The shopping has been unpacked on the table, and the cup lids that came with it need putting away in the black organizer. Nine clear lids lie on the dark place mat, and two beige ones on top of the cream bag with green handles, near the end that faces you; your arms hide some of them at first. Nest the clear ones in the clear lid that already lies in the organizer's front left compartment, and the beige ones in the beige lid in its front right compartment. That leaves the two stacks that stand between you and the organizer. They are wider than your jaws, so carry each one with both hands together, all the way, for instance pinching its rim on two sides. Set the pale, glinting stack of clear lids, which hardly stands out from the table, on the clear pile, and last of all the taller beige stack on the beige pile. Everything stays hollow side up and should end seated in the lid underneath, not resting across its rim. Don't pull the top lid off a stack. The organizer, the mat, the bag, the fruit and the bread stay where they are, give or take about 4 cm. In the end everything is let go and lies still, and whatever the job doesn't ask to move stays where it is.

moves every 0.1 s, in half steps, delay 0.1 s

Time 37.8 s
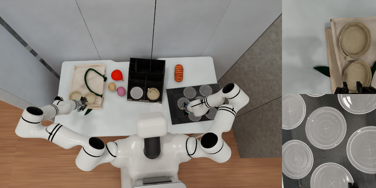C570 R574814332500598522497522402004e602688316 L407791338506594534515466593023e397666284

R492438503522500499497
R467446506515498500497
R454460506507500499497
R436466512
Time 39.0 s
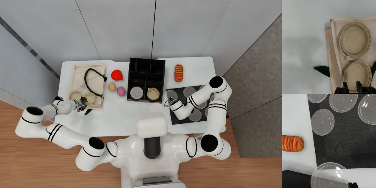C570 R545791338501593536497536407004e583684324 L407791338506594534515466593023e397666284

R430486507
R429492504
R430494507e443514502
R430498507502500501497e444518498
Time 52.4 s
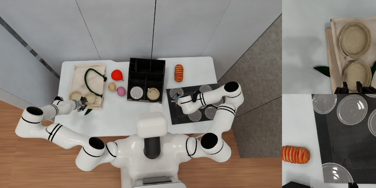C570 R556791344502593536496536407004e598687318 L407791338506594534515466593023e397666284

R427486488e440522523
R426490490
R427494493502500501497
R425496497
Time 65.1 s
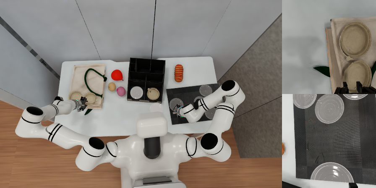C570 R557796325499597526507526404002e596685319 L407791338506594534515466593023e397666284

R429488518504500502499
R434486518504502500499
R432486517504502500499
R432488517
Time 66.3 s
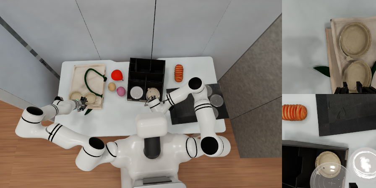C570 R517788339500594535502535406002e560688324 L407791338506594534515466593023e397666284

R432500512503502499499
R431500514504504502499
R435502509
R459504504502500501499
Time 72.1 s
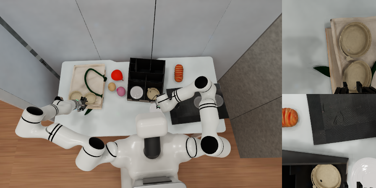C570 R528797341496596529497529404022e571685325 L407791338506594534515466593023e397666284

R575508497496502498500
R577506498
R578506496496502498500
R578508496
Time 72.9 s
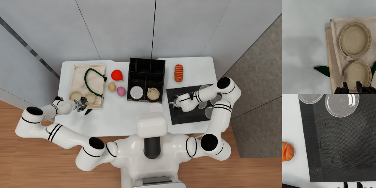C570 R556800339498597525498525403022e594682320 L407791338506594534515466593023e397666284

R579508492
R578508494496504498500
R578508494
R577506498496504498500
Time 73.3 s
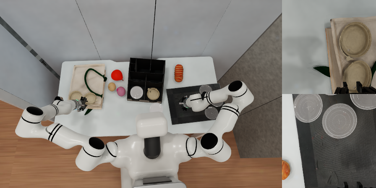C570 R571802338498597522498522403022e604680315 L407791338506594534515466593023e397666284

R578506494
R577504498498502499500
R578506494497502497500
R572504498
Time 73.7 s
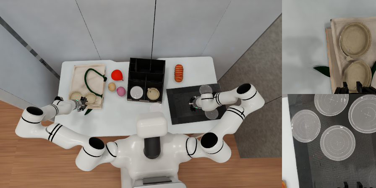C570 R585804337499598520499520402022e610676310 L407791338506594534515466593023e397666284

R545502497
R540502497498502499500
R538504497
R540502502
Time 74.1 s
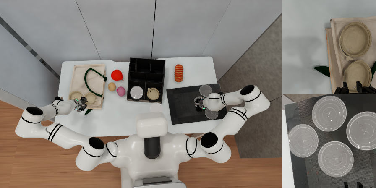C570 R595805336500598519498519402022e613674308 L407791338506594534515466593023e397666284

R529502499
R521500496
R516500498498502499500
R518502499
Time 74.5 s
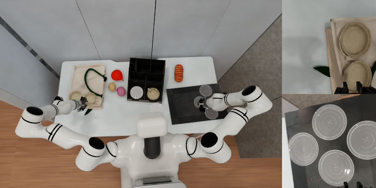C570 R600805335500598518498518402022e613673307 L407791338506594534515466593023e397666284

R516500503
R513500499
R518500499
R520500500
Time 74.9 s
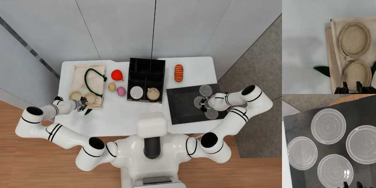C570 R602805335500598518498518402022e613673307 L407791338506594534515466593023e397666284

R513500499
R508500501
R504500502
R504500500
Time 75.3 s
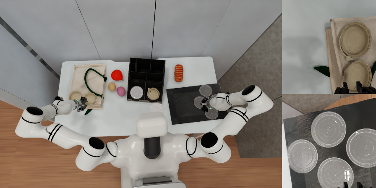C570 R604806336500598518498518402022e613673307 L407791338506594534515466593023e397666284

hold
hold
R503518499e495514507
R503536499e496532509
R497542497
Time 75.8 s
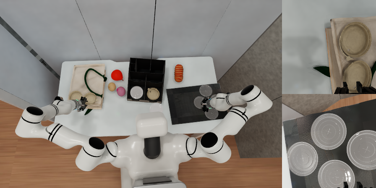C570 R605808336501598519497519402022e613674308 L407791338506594534515466593023e397666284

R496540494
R495532496
R498526495
R499516497498500499492
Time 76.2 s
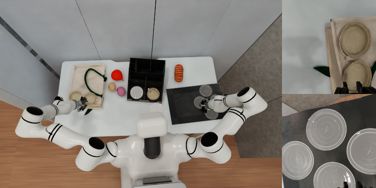C570 R605814336501598518498518402022e613681309 L407791338506594534515466593023e397666284

R497510497498500499492
R496506498499500502488
R497504501500500500492
R500504500500500500489
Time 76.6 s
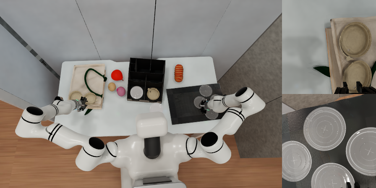C570 R605816336501598518497518402009e612683309 L407791338506594534515466593023e397666284

R496502498500500500494
R499480497508500501500
R499456497517500501500
R513444490519502495500
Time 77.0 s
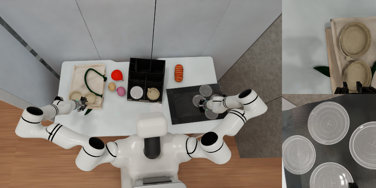C570 R602813337499597523498523403003e616683305 L407791338506594534515466593023e397666284

R510442487519502495498
R477456492514502497498
R462472493506502496498
R436480501
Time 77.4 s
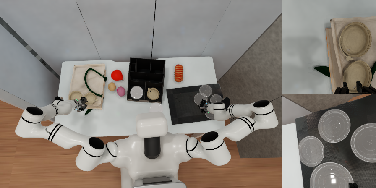C570 R600803337502594534497534406003e624681294 L407791338506594534515466593023e397666284

R430484507
R427484508
R428484506
R428484506e474522530
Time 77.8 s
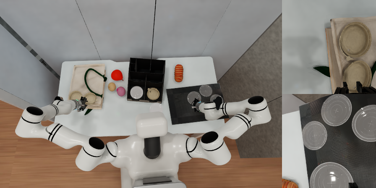C570 R587799338502594535497535406003e620684300 L407791338506594534515466593023e397666284

R428482506502498501498e470524531
R428486500
R427486504
R424484505501498503498
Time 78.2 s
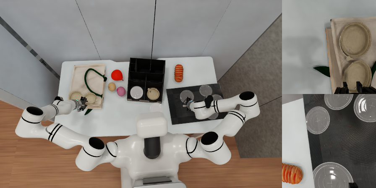C570 R574796339503593536497536407003e614688307 L407791338506594534515466593023e397666284

R425482503
R427484504
R427484504502498501498
R429484504
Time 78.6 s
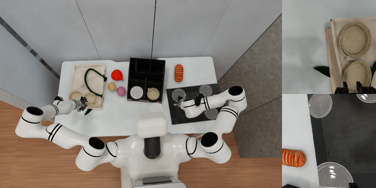C570 R560792340502593536497536407003e604691314 L407791338506594534515466593023e397666284

R427486504
R428488506
R427490504502498501498
R428490502
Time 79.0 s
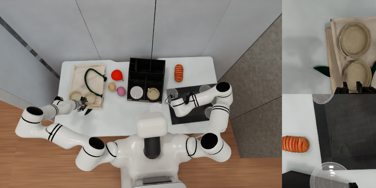C570 R546790342502593537497537407003e591693320 L407791338506594534515466593023e397666284

R428492502
R427494504
R428498502
R426500501502498501498
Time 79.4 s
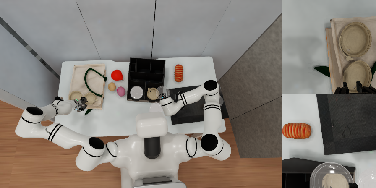C570 R532788343502593538497538408003e578695323 L407791338506594534515466593023e397666284

R428500502
R426500499
R428500500
R428502500502498501498
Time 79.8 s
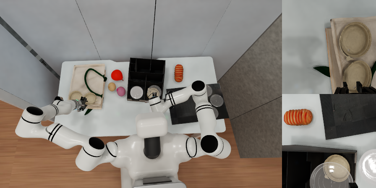C570 R518788344501592539497539408003e564696323 L407791338506594534515466593023e397666284

R428502500
R426500499
R430500501
R456502496
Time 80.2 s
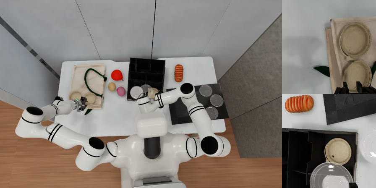C570 R504788346501592540497540408003e552697321 L407791338506594534515466593023e397666284

R463502495
R463502500501500498498
R461500501
R467502497
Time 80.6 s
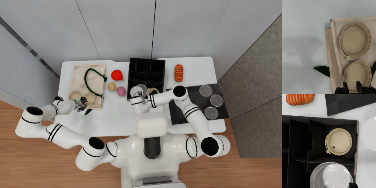C570 R497788346502591540498540409002e544697318 L407791338506594534515466593023e397666284

R473500497
R479500498
R482500497
R484502497e481484494
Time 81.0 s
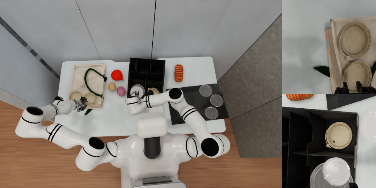C570 R492788347502591540498541409002e539697315 L407791338506594534515466593023e397666284

R482502497e481482494
R481496503
R488498502
R493500497
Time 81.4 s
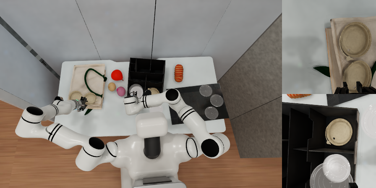C570 R489788347502591540498541409002e536695314 L407791338506594534515466593023e397666284

R497500497
hold
hold
R499520508498500504498
R500540520495500507498
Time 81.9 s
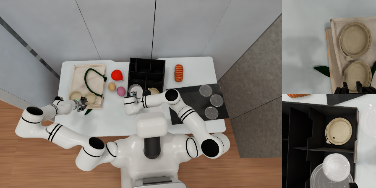C570 R488789347501592540498540408002e536696314 L407791338506594534515466593023e397666284

R507556529493502506498
R508560532492502508498
R508562523495502507498
R507560518496502505498
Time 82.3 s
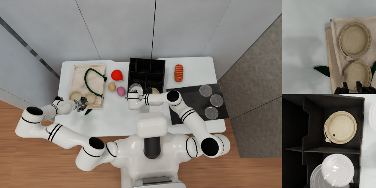C570 R489799353496593537496536407002e538701313 L407791338506594534515466593023e397666284

R501554507
R503548503
R500538496
R501526494
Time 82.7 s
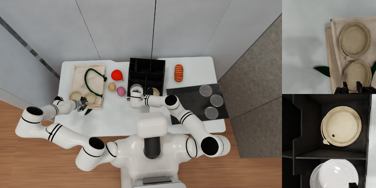C570 R490809356495593535495535407002e537707310 L407791338506594534515466593023e397666284

R494510498499500502516
R496500500499500502516
R499500502500500500513
hold
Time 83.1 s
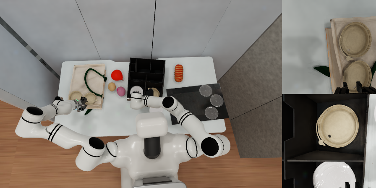C570 R490811355495594535495534406016e535706309 L407791338506594534515466593023e397666284

hold
hold
hold
R499476497
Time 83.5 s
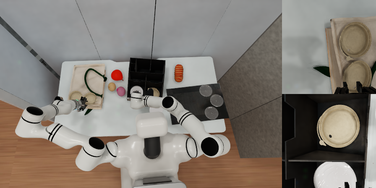C570 R490811355495594535495535406018e535705310 L407791338506594534515466593023e397666284

R500454496
R501438492502500501505
R502436481502500501505
R514440473
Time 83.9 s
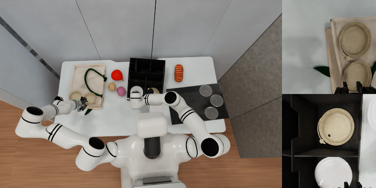C570 R489803351494594534495534406021e538699314 L407791338506594534515466593023e397666284

R528444475
R550464489501500498500
R566480502499500497500
R576494510
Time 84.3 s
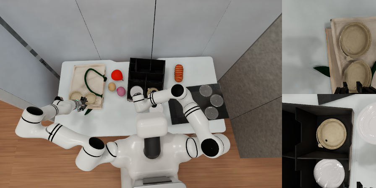C570 R495794345494594533496533406022e545690319 L407791338506594534515466593023e397666284

R576502515499502497500e569502521
R574506514496502498500e569506516
R576508510
R577506513498504499500
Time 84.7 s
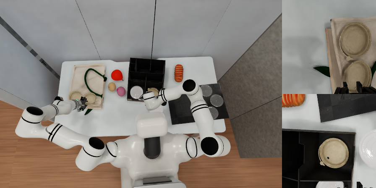C570 R509795347495595532497532405022e558689323 L407791338506594534515466593023e397666284

R575506512496504498500
R575506512
R578506511498502499500
R578506511496502498500
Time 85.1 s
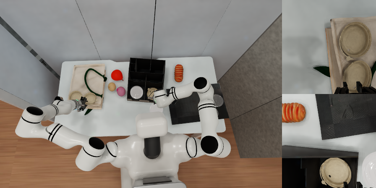C570 R524796348496595530497530405022e570688325 L407791338506594534515466593023e397666284

R578506511
R577508509496502498500
R577508509
R579506509e563498485
